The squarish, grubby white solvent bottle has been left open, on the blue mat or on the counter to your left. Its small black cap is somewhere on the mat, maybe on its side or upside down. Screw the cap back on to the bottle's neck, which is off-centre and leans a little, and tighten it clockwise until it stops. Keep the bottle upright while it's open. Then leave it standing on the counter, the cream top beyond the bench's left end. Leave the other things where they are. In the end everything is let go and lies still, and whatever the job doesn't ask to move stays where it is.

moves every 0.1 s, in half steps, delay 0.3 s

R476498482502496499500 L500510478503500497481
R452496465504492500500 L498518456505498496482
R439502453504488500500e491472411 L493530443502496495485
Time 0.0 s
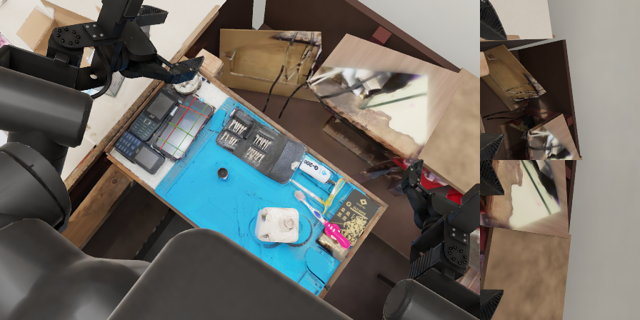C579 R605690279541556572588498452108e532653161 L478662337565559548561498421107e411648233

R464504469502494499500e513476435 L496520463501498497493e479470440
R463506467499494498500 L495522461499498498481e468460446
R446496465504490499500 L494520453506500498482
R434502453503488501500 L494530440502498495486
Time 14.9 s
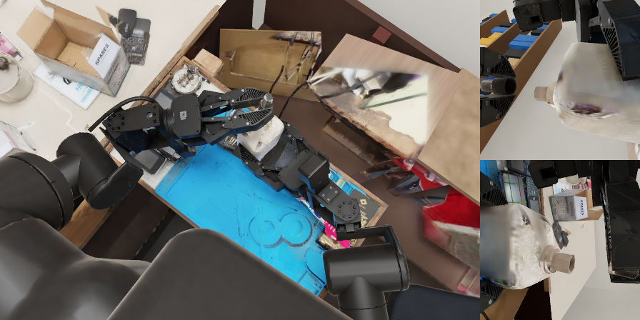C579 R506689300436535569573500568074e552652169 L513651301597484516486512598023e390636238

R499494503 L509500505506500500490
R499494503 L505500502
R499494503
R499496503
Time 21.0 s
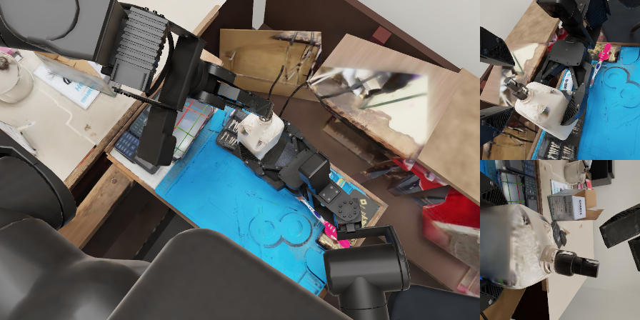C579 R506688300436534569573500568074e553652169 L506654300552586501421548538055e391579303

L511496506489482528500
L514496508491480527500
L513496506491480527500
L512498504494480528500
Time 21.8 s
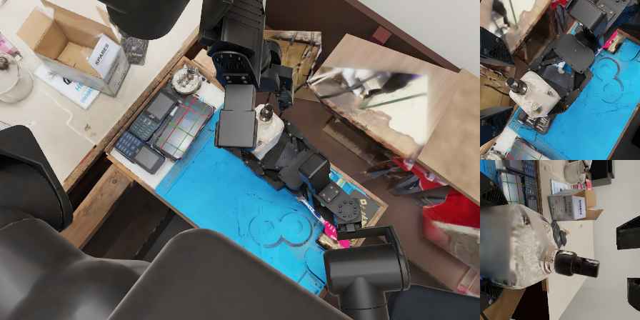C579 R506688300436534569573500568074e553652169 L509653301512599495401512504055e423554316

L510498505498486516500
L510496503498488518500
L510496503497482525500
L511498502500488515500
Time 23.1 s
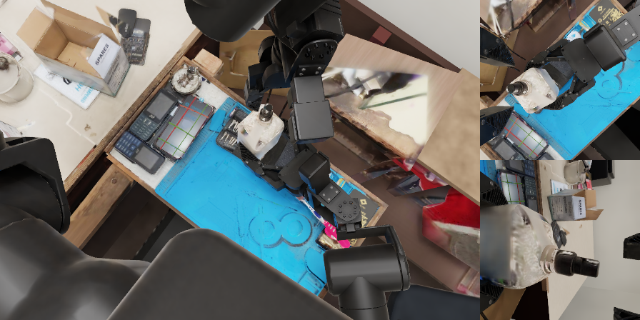C579 R506688300436534569573500568074e553652169 L512656301491599493401490487050e443550317

L496516500
L496514500500500500493
L498514501500500500493
L498514501500500500494
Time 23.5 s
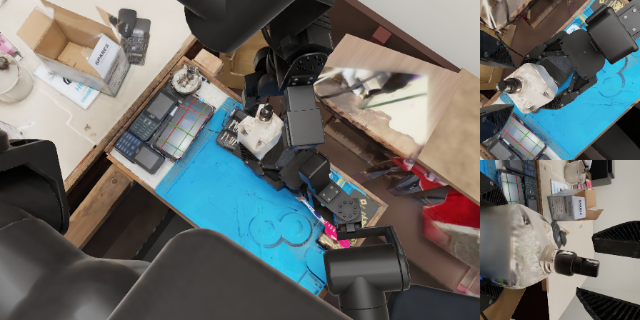C579 R506688300436534569573500568074e553652169 L510661301490599492401489487049e444553318

L498512501
L498512501
L498512501
L498510501
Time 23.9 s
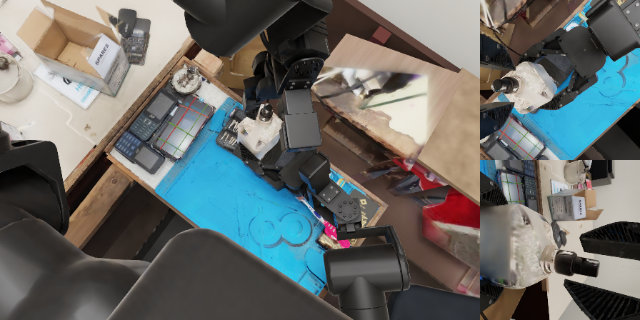C579 R506688300436534569573500568074e553652169 L510663301491599493401490487043e444554318

L499506503500498500460
L499502503500500500460
L499502503500500500468
L498502501500500500477
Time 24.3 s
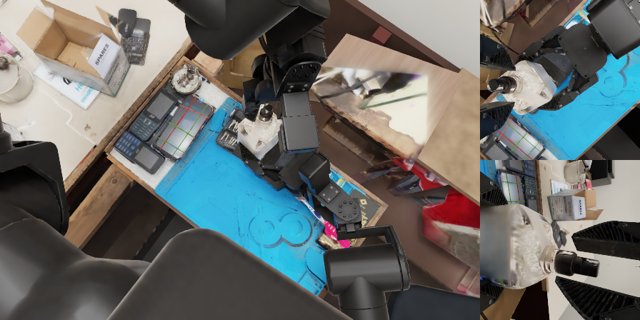C579 R506688300436534569573500568074e553652169 L510665300491599492401490487028e445555319

L498500501500500500477
L499500503500500500477
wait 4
L498502501500514500490
L500504500497530499490
L498504501497536497490
L498502501497536497490
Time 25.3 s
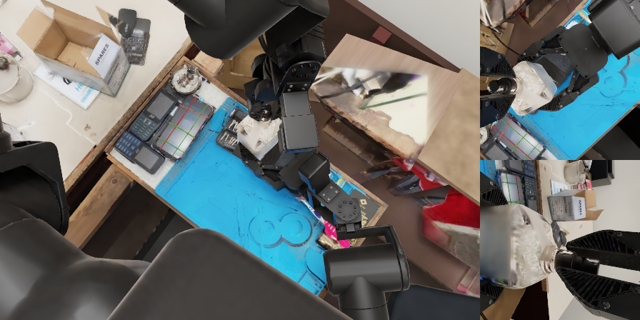C579 R506688300436534569573500568074e553652169 L510665301491599493401490492023e444555319

L498502501495536498490
L498502501495536498490
L498502501497536497490
L498502501497536499490
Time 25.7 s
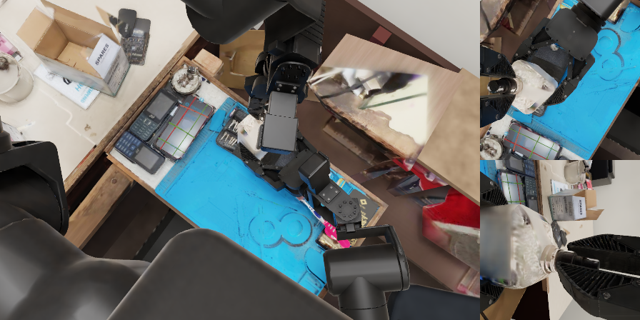C579 R506688300436534569573500568074e553652169 L510665301491599493403493523023e444556319

L497502499497536499490
L499502498497538497490
L499502498495538498490
L499502498495538498490
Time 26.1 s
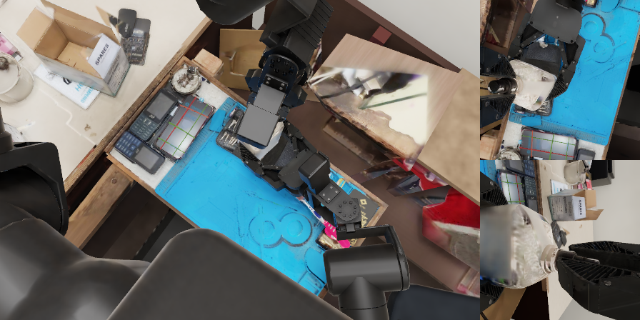C579 R506688300436534569573500568074e553652169 L510665301491599493411495546023e445557319

L499502496497538499490
L499502496497538499490
L499502496495538498490
L498502494495538498490
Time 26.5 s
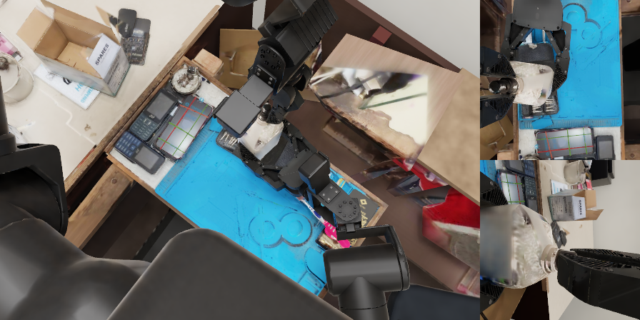C579 R506688300436534569573500568074e553652169 L510665301491599493427498568024e448558319

L498502494496538500490
L498502494496538500490
L498502494496538500490
L498502494495538498490
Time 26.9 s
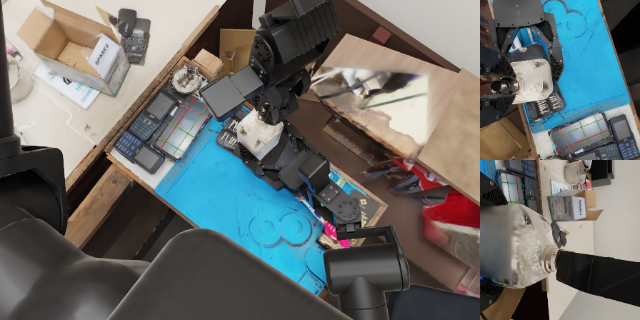C579 R506688300436534569573500568074e553652169 L510665301492599493449502586024e451559319

L497502497497538497490
L497502497497538499490
L496502495496538500490
L498500494496538500490
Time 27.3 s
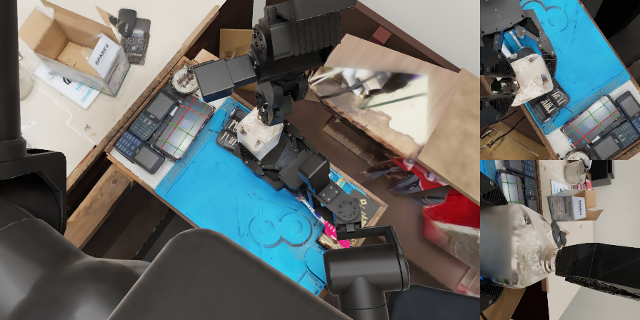C579 R506688300436534569573500568074e553652169 L510665301492599493477505597024e455562320

L498500494495538498490
L498502494495540498490
L498502494497538497490
L498500494497538497490e504502500
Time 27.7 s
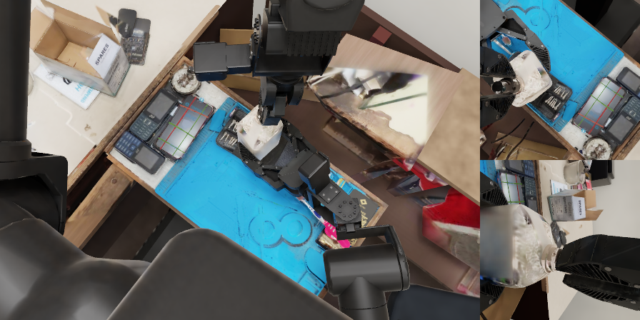C579 R506688301436534569573500568074e553652169 L510665301492599493502507600024e457565320

L498500494495538498490e501492497
L497498497497540499490
L499498496497538499490
L497500497497538497490
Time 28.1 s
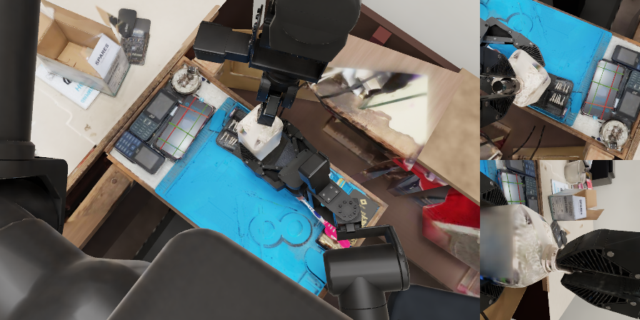C579 R506688301436534569573500568074e553652169 L510665301492599492533510594023e456568321

L497500497497538497490e491456493
L497500497497538497490e494446490
L496500500499540498490
L496500500499538498490
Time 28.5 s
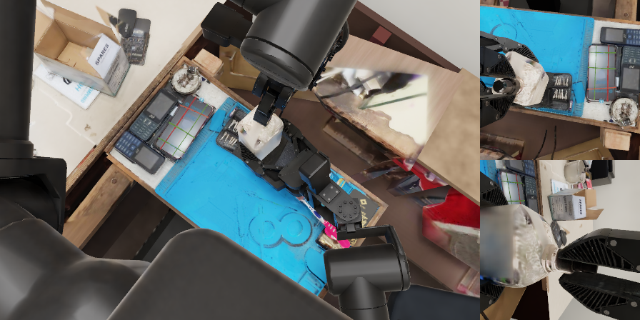C579 R506688300436535569573500568074e553652169 L510665301492599492554512583023e455566320

L496500500497522499490
L496500500
hold
hold
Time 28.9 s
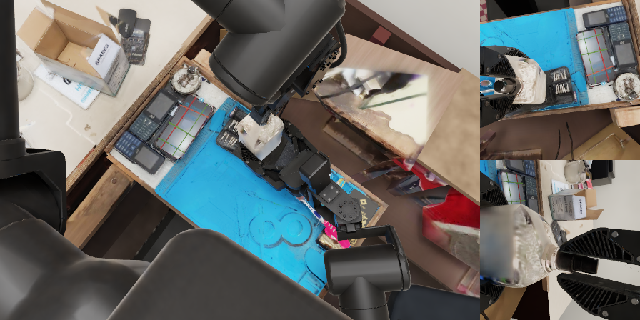C579 R506688300436534569573500568074e553652169 L510665301491599492573512567023e453559319

hold
R498500501500500500535
R500500500500500500535
R500502500499500498531
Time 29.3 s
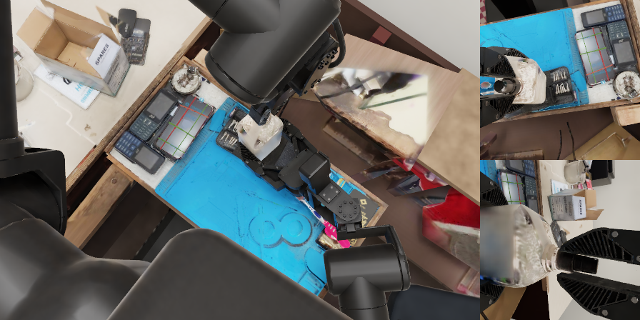C579 R506688300436534569573500568074e553652170 L510665301491599492573512567023e453559319

R505516496495502498515
R505516496
R505516496
R505516496
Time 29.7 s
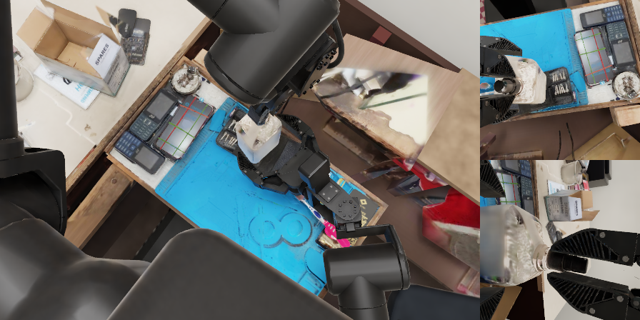C579 R505686301436533569573499568109e553652170 L509666301491599492573512567023e453559319

R505516496
R522508479 L477486513500498500490
R537496462 L454472525501496502490
R545488455 L442466533503494501490
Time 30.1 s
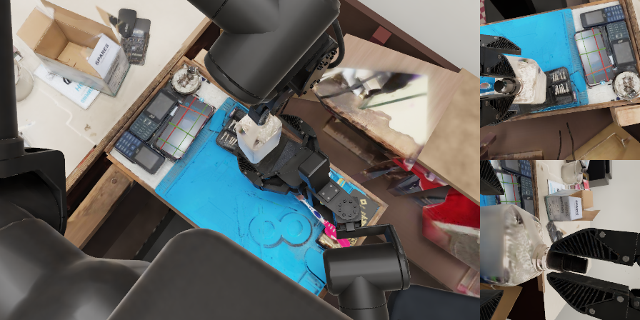C579 R506686301436534569573500568109e553651168 L510665301491599492573512567023e451558319

R531494469 L462478523
R531494469 L456486513503496501490
R537486462 L440486506501494502490
R545486457 L428484507501492502490
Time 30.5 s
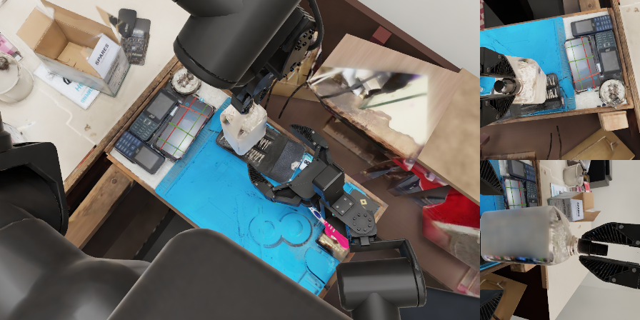C579 R512684293436534569573500568109e557649161 L500660305491599492571512569023e439555319

R531492471 L454490507e457484489
R531494469 L453496501501494502490e459486488
R536486460 L437496499503492501490
R545486455 L424496493501492504490
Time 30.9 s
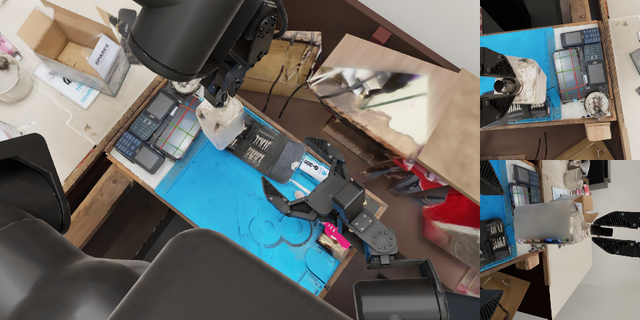C579 R518681287436534569573500568109e560645155 L489658306490599492568513572023e429554317

R530492471 L454496497
R515502488 L454498497501494502490
R503504497 L438498494503492501490
R503504497 L425498489501492502490
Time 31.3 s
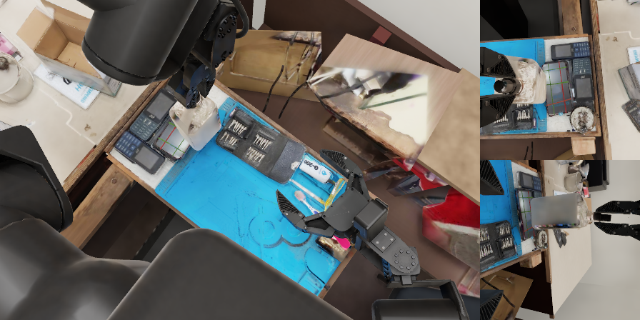C579 R525677281436534569574500568109e563642150 L477657305489599492565513575023e418554314

R503504497 L452498493
R503504497 L452500493500494500490e449506473
R504504499 L438498494501492502490e433514460
R504504499 L427498490501492502490
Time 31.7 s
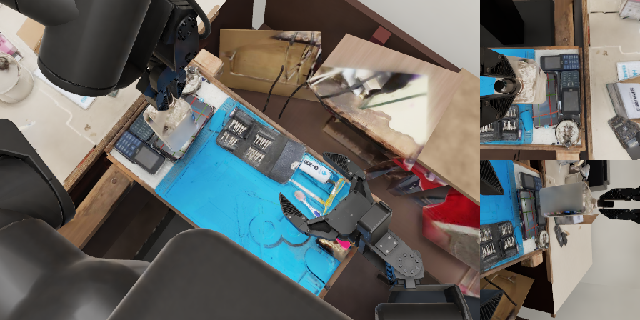C579 R525677280436534569573500568109e563641149 L464656304489599492561513578023e403558308

R502502499 L454498492
R502502499 L453500490500494500490
R502504499 L437498499503492501490e464440435
R504504499 L423498496501490504490e473406416
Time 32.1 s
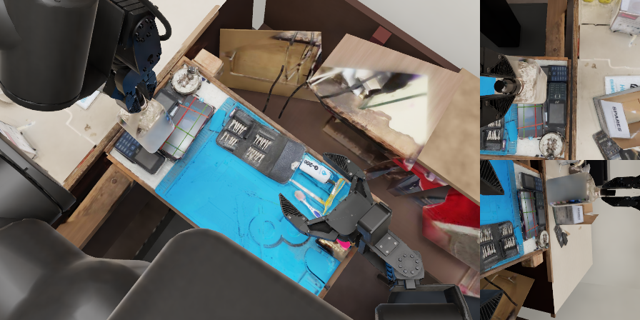C579 R525677280436534569573500568109e563641149 L454656302488599492558514581023e393558300

R504504499 L445494502503492503490
R504504499 L448498503501492504490
R502504499 L435504504501492502490
R502504499 L421504507501488504490e507426424
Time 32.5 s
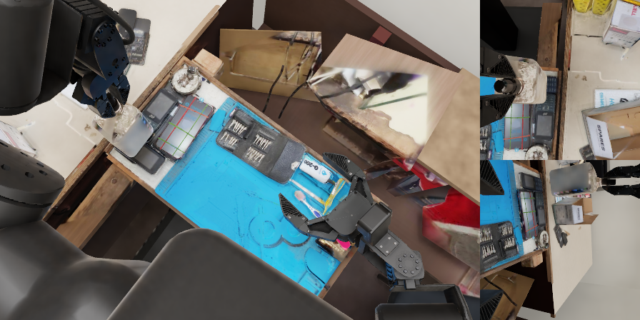C579 R525677280436534569573500568109e563641149 L442656302487599492554513583023e387548288

R502504499 L444502505501490504490e513448452
R502504499 L445504509501492504490
R502504499 L436508512501492502490
L421508518501490504490
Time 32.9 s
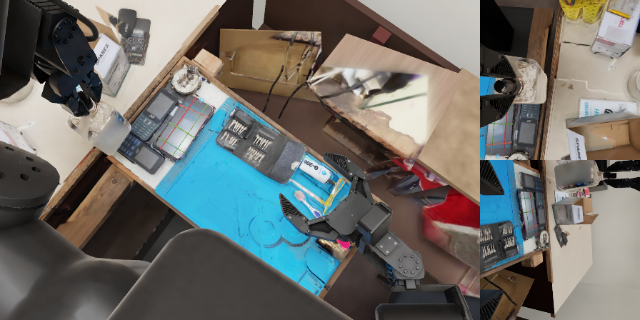C579 R525677280436534569573500568109e563641149 L431656302486599492550513586023e387537277

L446506510501492502490e515474479
L449512512501494502490e517480493
L437522516
L424526519499494503490
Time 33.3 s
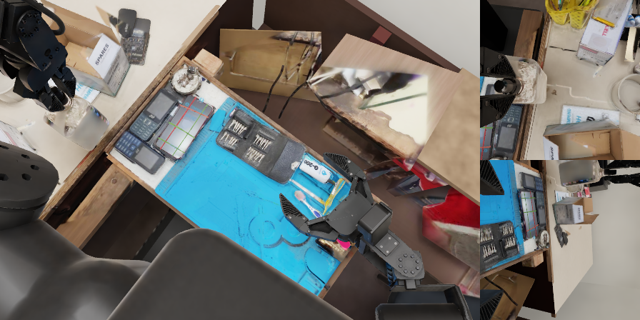C579 R525678280436535569574500568109e563641149 L419658305486599493546513588023e389532271

L448516510
L466530507
L474544506
L473546502e504516537
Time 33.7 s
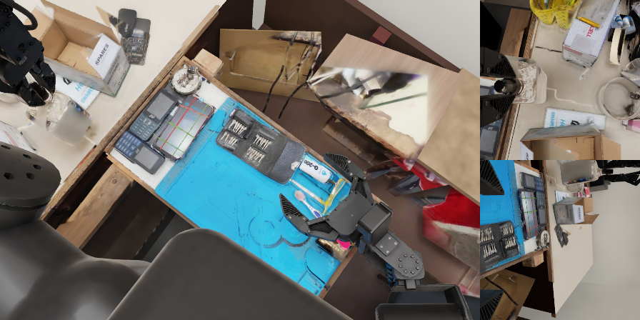C579 R525678280436535569574500568109e563641149 L408662308486599492544514589023e390531272

L477536501e506512532
L482522498
L489520500
L490520502
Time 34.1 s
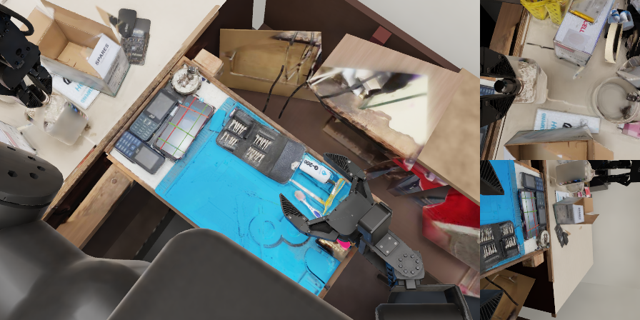C579 R525678280436535569574500568109e563641149 L405670310486599492544513589023e389534276

L491518499
L491514499
L492514501
L492510501
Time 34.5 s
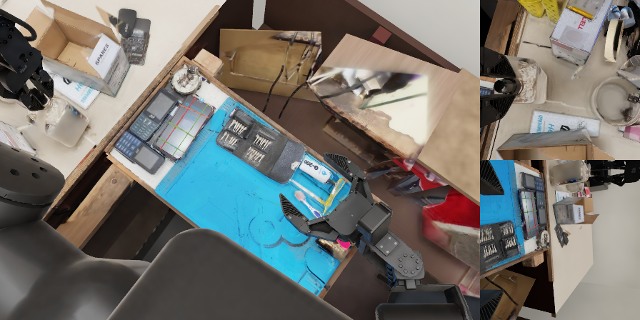C579 R525678280436535569574500568109e563641149 L404674310486599492544514589023e389537279

L494508500
L494510500
L494512500
L494508500
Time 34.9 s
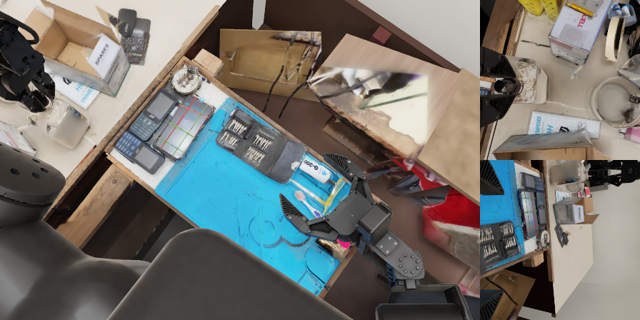C579 R525678280436535569574500568109e563641149 L403676310486599492544514589023e388538281

L496502500
L496502500
L495502498
L495502498
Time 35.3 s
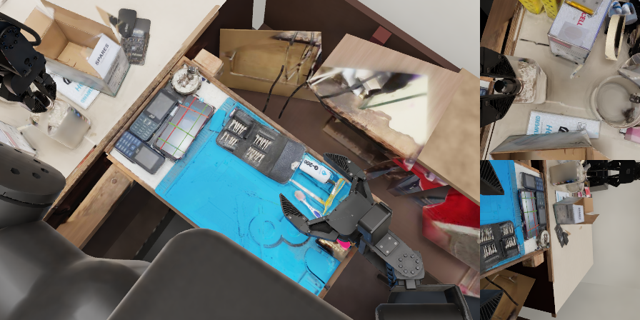C579 R525678280436535569574500568109e563641149 L403677310486599492544514589024e388539282

L495502498
L495502498
L495502498
L495502498
L495502498
L496502500
L496502500
L495502498
L495502498
L497502499501500502528
L496502500501500502528
L497502499500500500524
L499500498500500500510
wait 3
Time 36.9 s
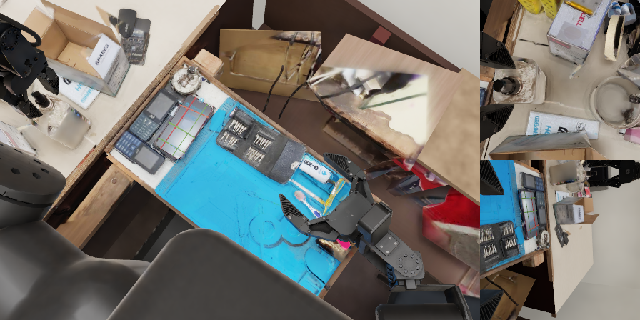C579 R525678280436535569574500568109e563641149 L403677310486599492544514589049e388539282

hold
L506458504500500500515
L511416506500500500515
L515398516504500499527
L518398514502500499520e537434436
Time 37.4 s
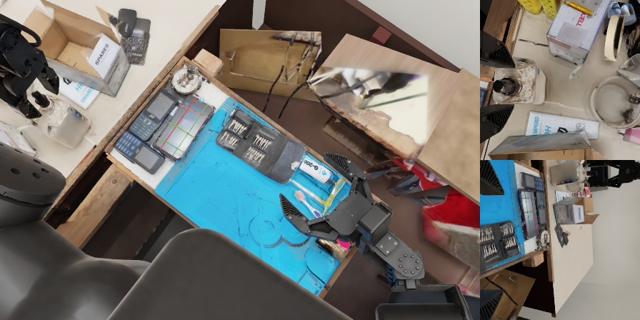C579 R525678280436535569574500568109e563641149 L403672309485598491544515589056e390535277

L513440510502500499513e527460466
L504482509503502501505
hold
hold
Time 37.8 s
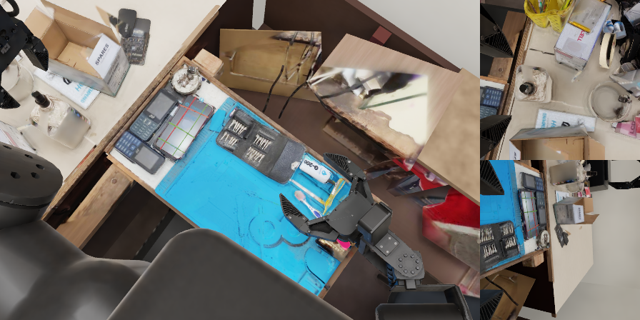C579 R525678280436535569574500568109e563641149 L406656312485599492544514589079e394526270

hold
hold
hold
hold
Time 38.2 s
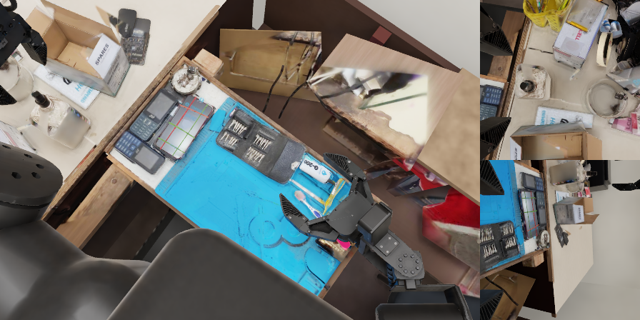C579 R525678280436535569574500568109e563641149 L406656312485599492544514589079e395525269

hold
hold
hold
hold
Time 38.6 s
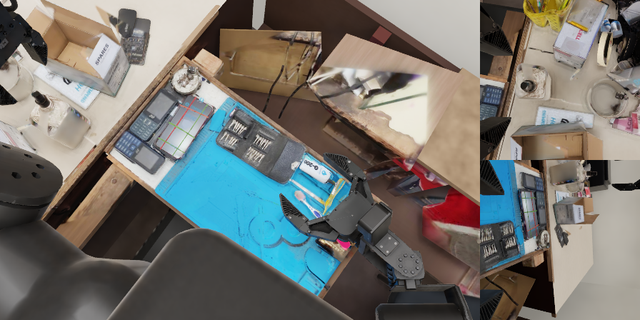C579 R525678280436535569574500568109e563641149 L406656312485599492544514589079e395525269

hold
hold
hold
hold
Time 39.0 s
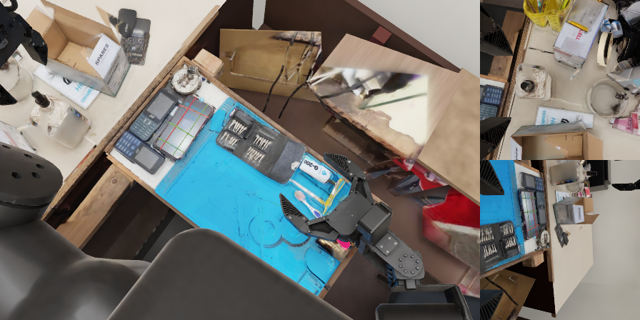C579 R525678280436535569574500568109e563641149 L406656312485599492544514589079e395525269

hold
hold
hold
hold
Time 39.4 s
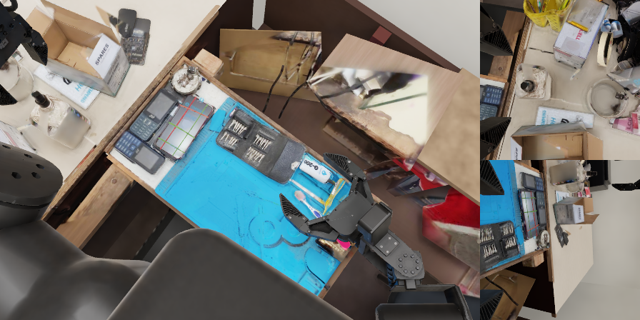C579 R525678280436535569574500568109e563641149 L406656312485599492544514589079e395525269

done
